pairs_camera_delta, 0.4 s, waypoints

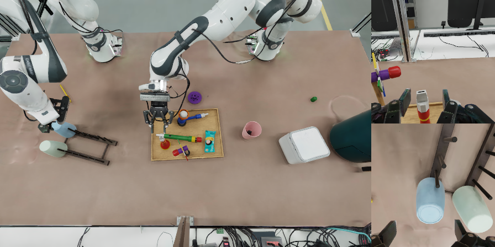R -629 -13 831, -33 33 89, 2 94 -34, 84. L -125 35 797, -3 100 6, -100 -3 4, 49. Camera 933, -2 -34 -94

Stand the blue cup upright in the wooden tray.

R: position x=+2 y=+9 z=+8 rotation rx=-0.2 ry=+0.9 rz=+1.0 grip=-1 | L: position x=+4 y=+0 z=+9 rotation rx=+1.1 ry=+0.2 rz=-0.5 grip=-1
